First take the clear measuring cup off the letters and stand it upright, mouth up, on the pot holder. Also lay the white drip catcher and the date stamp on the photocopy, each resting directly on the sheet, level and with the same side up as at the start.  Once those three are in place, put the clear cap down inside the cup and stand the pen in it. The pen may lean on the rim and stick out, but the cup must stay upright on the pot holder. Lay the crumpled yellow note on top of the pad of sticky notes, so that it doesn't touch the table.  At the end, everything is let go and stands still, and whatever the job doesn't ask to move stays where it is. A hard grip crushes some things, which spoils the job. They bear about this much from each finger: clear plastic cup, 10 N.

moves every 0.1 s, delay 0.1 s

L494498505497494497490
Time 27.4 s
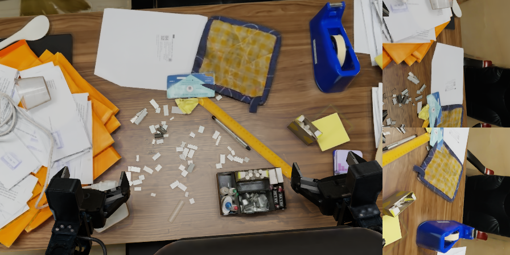C578 R567691274484558580598500520106e587630151 L456691269507557582600500492107e449632144

L489495511494487493490
L486490517495484492492e513522518
L485489518495484492500e509523522
L484491517494485493500
L484489519495484492500
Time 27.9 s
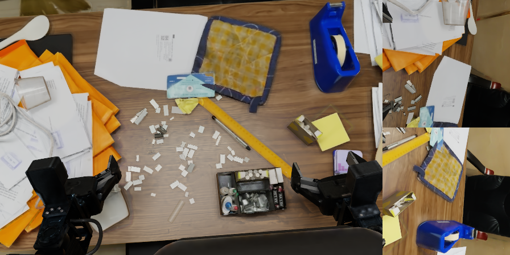C578 R567691274484558580598500520106e587630151 L450690272497567575598488515097e454640151

L485489519496484492500e503524532
L482490518495485493500
L482493516494485493500
L482491518495484493500e493518535
L483494517494484492500e492516535
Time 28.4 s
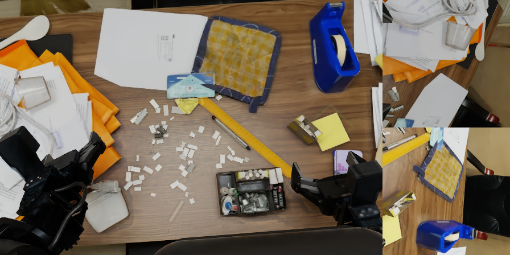C578 R567691274484558580598500520106e587630151 L444686279489575565587476543097e456651167

L482495517494485492500
L483496518494485492500
L485496518494484492500e495510532
L486497518494485492500e491507529
L487498517494486492500
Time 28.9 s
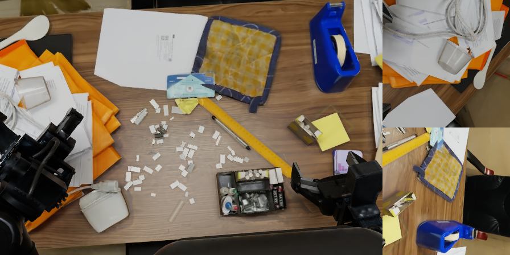C578 R567691274484558580598500520106e587630151 L435685286484585551567471569097e453657183

L487499517494485492500
L487499517494484491500e490503526
L487500517494485491500e440491509
L486502515493486493500
L487506511491487494500
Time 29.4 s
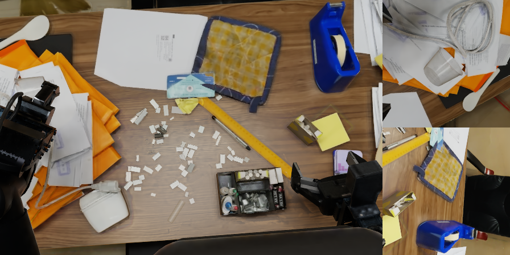C578 R567691274484558580598500520106e587630151 L428684294487591539539469587097e441657194

L488508510491487494500e428466521
L486507512492486494500
L487505513493486493500
L487505514493486493500e475479528
L486504515493486493500e479480529
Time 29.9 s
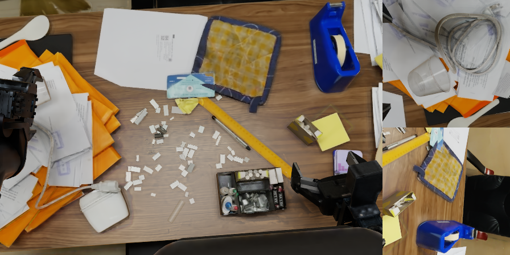C578 R567691274484558580598500520106e587630151 L422687299493597522511478597097e412644202

L486504515493486493500
L486504516493485493500
L492502510496491496500
L492501509497492497500
L493504508496491495500e494490515
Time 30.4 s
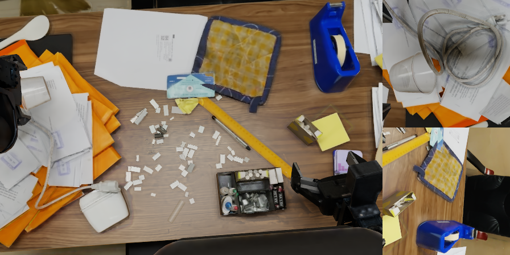C578 R567691274484558580598500520106e587630151 L416690304501599512487489598097e406638213

L491503509496491495500e494489516
L493500507498495498500
L496500506498496498500
L496501505498495498500e494490509
L496502505498495497500e492488510
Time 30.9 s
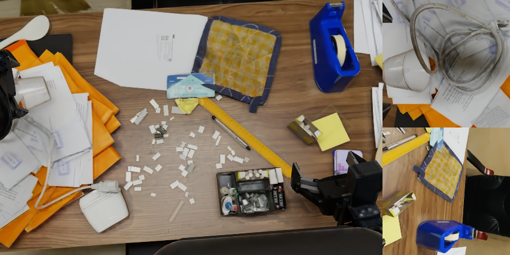C578 R567691274484558580598500520106e587630151 L413691307507600507474495597097e405635219

L493501505498495498500
L495501505498495498500
L497501505498495498500
L499501503499497498500e495491507
Le493490504
